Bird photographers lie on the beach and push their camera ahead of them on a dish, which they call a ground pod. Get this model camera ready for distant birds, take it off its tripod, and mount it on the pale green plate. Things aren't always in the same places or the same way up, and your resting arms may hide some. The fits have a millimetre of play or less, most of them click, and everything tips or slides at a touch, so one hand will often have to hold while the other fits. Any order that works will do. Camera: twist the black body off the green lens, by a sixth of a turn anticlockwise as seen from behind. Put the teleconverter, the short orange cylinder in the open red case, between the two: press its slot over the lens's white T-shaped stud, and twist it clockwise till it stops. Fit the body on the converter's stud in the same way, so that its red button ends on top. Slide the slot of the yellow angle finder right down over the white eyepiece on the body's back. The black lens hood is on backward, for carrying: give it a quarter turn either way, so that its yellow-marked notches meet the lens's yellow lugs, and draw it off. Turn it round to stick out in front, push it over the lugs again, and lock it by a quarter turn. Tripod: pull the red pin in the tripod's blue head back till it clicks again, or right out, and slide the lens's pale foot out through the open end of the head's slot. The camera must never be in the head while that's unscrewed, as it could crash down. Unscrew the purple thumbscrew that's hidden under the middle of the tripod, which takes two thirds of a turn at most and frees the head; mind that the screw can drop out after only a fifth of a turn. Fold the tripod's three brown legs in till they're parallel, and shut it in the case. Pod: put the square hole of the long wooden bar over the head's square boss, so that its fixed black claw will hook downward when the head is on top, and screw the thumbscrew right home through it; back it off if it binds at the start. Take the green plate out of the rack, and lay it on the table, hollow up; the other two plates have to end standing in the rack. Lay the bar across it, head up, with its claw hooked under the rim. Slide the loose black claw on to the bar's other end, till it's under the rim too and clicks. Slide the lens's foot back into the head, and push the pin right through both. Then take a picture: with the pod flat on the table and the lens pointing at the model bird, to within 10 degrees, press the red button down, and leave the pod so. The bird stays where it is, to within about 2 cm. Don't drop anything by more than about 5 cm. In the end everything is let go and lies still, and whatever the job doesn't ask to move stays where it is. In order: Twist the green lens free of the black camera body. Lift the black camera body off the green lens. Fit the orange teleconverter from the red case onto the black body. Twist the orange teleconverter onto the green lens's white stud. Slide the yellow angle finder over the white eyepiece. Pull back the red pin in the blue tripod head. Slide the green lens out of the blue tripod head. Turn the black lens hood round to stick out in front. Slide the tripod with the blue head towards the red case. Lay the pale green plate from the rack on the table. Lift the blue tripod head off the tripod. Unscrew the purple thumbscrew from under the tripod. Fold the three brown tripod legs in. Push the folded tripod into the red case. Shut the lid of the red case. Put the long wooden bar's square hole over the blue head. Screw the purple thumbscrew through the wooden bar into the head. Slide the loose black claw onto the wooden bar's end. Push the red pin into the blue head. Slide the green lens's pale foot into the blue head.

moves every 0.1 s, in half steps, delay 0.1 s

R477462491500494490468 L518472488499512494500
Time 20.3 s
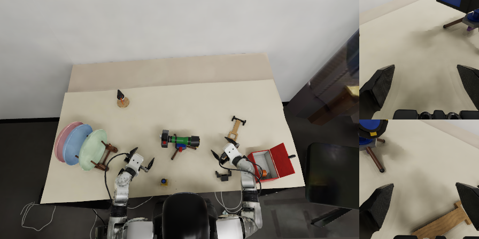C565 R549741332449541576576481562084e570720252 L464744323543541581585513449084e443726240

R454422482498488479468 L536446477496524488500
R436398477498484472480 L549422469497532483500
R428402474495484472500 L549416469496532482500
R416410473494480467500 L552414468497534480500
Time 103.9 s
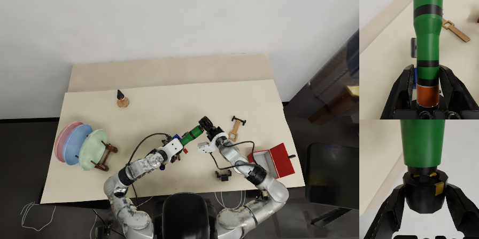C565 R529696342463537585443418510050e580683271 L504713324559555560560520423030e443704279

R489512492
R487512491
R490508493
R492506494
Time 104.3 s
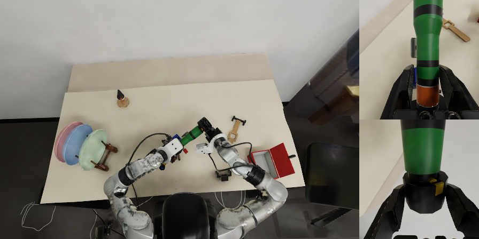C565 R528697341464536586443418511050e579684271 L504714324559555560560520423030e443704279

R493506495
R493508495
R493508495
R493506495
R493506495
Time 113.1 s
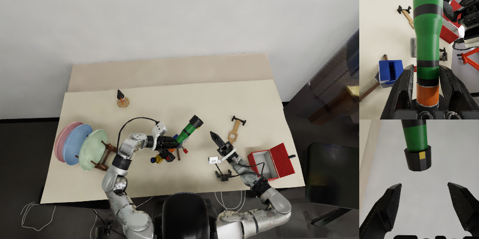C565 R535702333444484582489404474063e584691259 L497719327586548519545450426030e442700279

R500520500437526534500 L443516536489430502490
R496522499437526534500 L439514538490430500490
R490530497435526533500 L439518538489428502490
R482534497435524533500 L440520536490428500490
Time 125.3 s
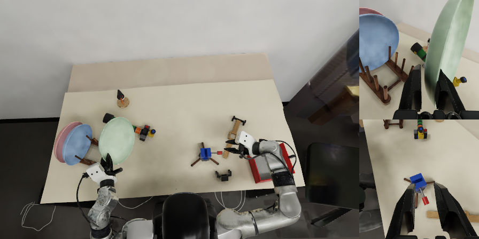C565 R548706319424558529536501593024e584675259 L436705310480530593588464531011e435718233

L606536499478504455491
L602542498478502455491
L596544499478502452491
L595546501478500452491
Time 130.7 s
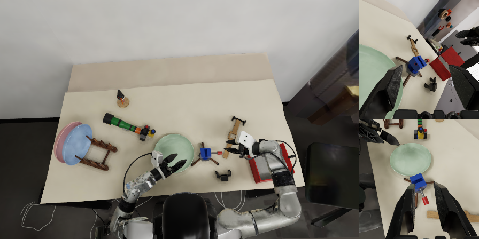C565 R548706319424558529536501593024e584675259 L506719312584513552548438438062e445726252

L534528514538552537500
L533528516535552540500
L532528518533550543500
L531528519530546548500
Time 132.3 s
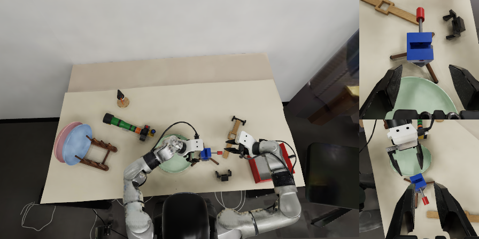C565 R548706319424558529536501593024e584675259 L524733318565576500503497400062e460698289

L501484508
L501490506
L499496504
hold
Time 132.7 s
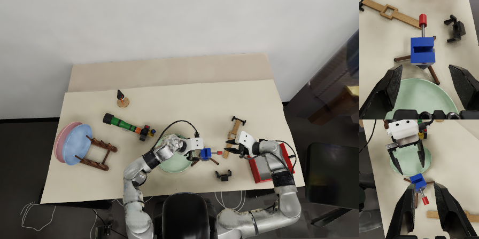C565 R548706319424558529536501593024e584675259 L524730319566575502504499400062e460698289

hold
hold
hold
L516520502
L534540504500496500500
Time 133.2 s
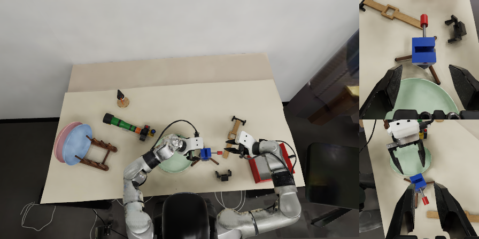C565 R548706319424558529536501593024e584675259 L524731320566575502504498400062e462698289

L541552505
L533554506
L517536504
L503522502
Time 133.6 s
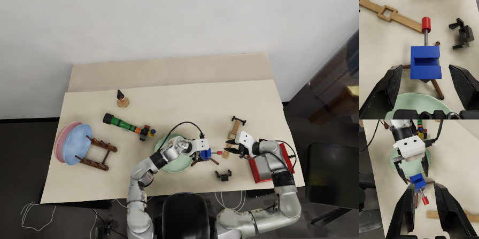C565 R548706319424558529536501593024e584675259 L531737320567574503506498400062e467701289

L498512499500500503460
L501510496499502502460
L499510494499502502460
L500510493499502502461
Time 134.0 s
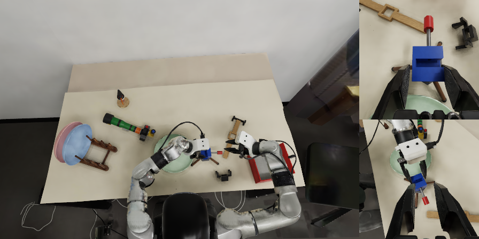C565 R548706319424558529536501593024e584675259 L531737321567574503506499400041e467701289

L500510493499502502461
L499510494499500502461
L499486494
L499464494
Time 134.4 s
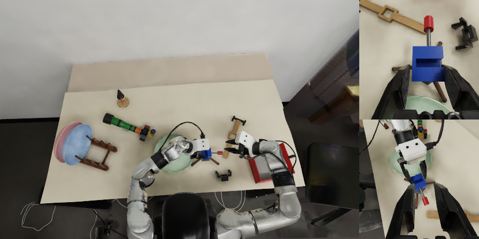C565 R548706319424558529536501593024e584675259 L531737321567574504506500400041e467700289

L492444497492498494490
L492426504487496484490
L485428507475492465490
L476438510465486453490
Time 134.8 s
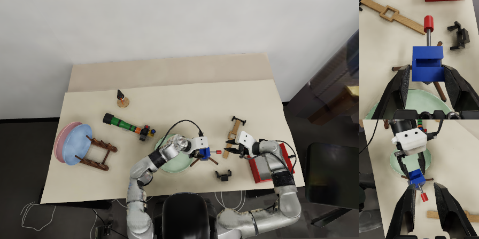C565 R548706319424558529536501593024e584675259 L529731320569572499508491401041e464699289

L465446515457482443490
L462446515455482439490
L464440516456482437490
L463440518456482437490
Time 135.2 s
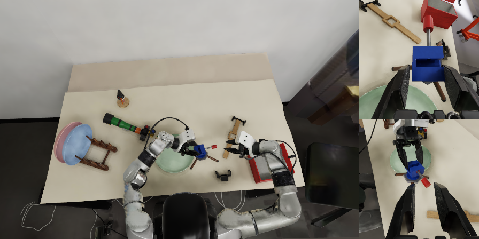C565 R548706319424558529536501593024e584675259 L522726321588546492513459410041e459703287

L462440519458482438490
L459440520458480438490
L454442519457480440490
L453442518455480439490
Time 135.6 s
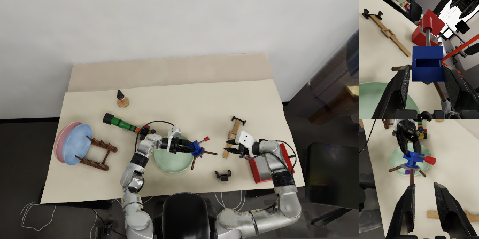C565 R548706319424558529536501593024e584675259 L515721323599514495505432427041e456708284

R455486508514492500500 L452442520455480439490
R411474515528484502500 L452444520456480437490
R376464520538476502500 L449444520456480437490
R375462521540474502500 L450444519458480438490
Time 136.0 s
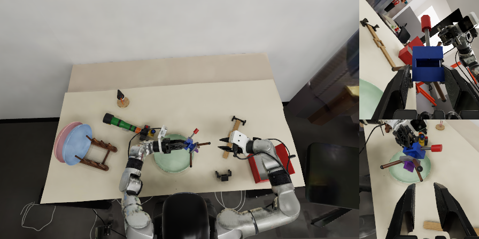C565 R536702321420552530529490595024e582676263 L508715326598482508488415449041e454712280

R378462524540476502500 L450444519457480440490
R379462525542476503500 L450442519457482440490
R424476517527486500500 L448438517459482437490e514540466
R470488508514494498500 L447440516459482437490e527546462
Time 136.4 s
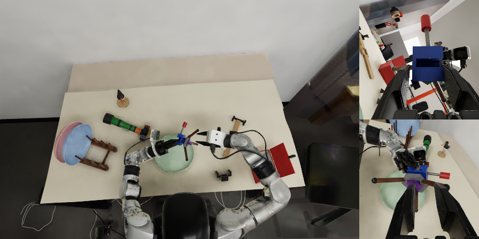C565 R515697325414544528515470594024e579679271 L500711329586458530465410474041e454718275

R499496504507502497500 L460450511477486457490
R499496502 L470458508496492478490
R497496500 L486470502506498492490
L496480499505500496490
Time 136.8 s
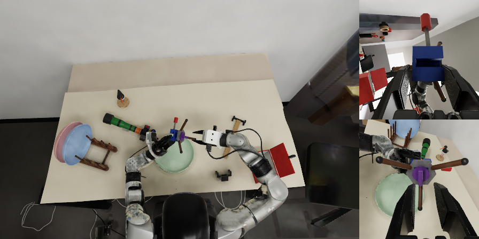C565 R515696325415544530516469594024e578680273 L496707330576449540452414482041e457723271

L496482499505500496490
L496482499505500496490
L497484500
L498488499
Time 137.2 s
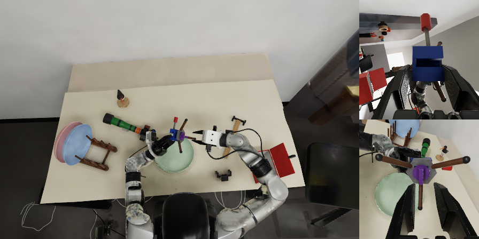C565 R515696325415544530516468593024e578680272 L496705330575448540451415481041e457723271

L498494499
hold
hold
hold
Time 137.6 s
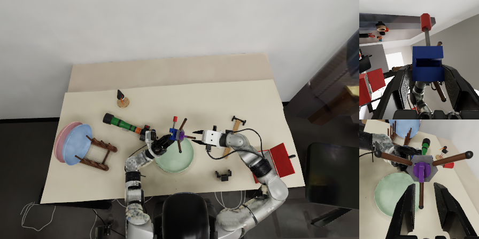C565 R515696325415544530516467593024e578680272 L495704330575447539450416480041e457722271

hold
R488506499501504498500
R474512499504508498500
R463520503503506500500
R457526509
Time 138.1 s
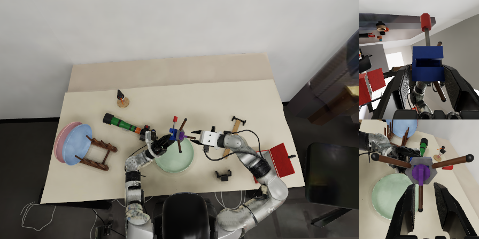C565 R511697325416543533519465592024e578680274 L496704330575447539450416480041e457722271

R465524512
R475522514
R489514509
R495510504
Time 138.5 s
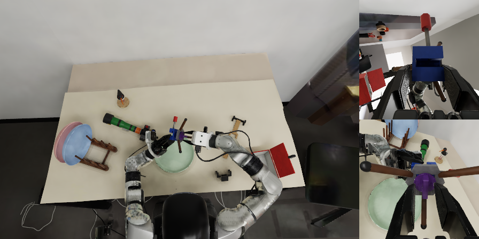C565 R506700327416543533518465592024e575682277 L495704330575447539450416480041e457722271

R500506503498502499476
R500504500498500499476
R500504500498500499489
R500504500498500499494
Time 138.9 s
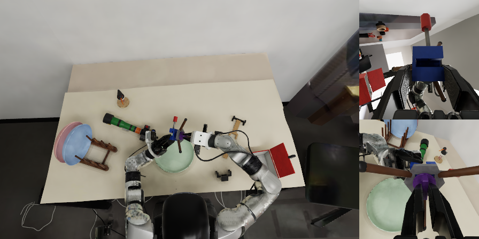C565 R506700327416543534519465592007e575682277 L495704330575447539450416480041e457722271

R500504500498500499494
R500504500498500499494
R501502498525488489494
R504502498549476479494
R504500498568466473494
R504500498572464470494
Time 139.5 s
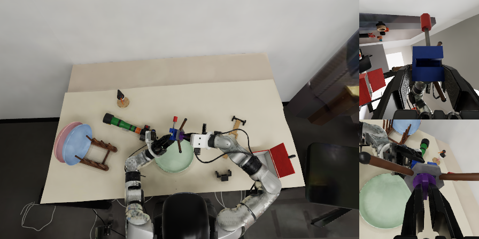C565 R506700327417544534505444583007e575683277 L495705330575447539450415480041e456722271

R504500498575462470494
R502500497574462469494
R502500497574462469494
R501502498574464469494
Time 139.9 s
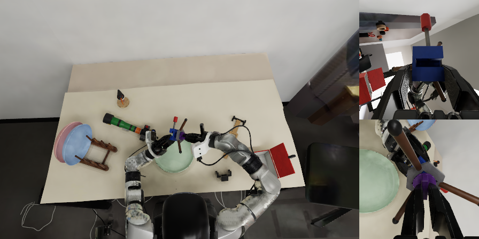C565 R506700327417543534477416549007e575683277 L496705330575447539450415480041e456722271

R503502500574462469494
R504500498574462469494
R504500498574462469494
R502502497574462469494e495506507
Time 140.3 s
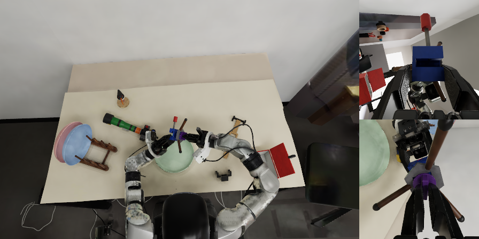C565 R506700327417543534455411502007e574683278 L496705330575447539451415480041e456722271

R502502497572464468494e495506507
R502500497571464469494
R505502496572462468494
R504502498572462468494
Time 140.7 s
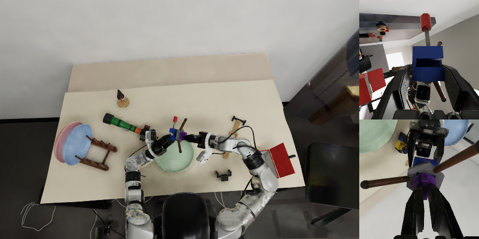C565 R506699327416542535446429455007e573684279 L495705330575447540451415480041e456722271

R506504499573464466494
R504502498573464466494
R504502498575464467494
R504504501574464469494
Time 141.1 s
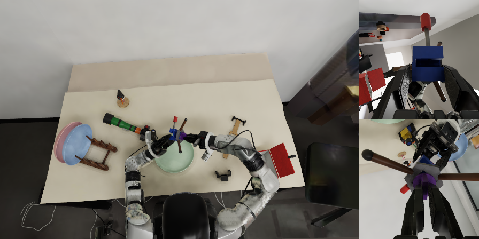C565 R507699327416543534450467420007e574683279 L496705330575447539451415480041e456722271

R504502501549476479494
R504504501524490487494
R508502499505498496494
R512500496
